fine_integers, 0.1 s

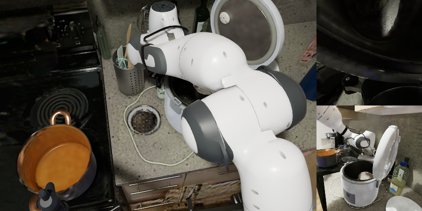R 658 111 94, -6 1 -100, -75 66 5, 56. Camera 33 248 973, 51 -10 -86, -19 -98 0
65821,11077,9363,12702,-28205,-454,5576

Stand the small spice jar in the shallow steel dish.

65787,10814,9629,12595,-27955,-257,5582
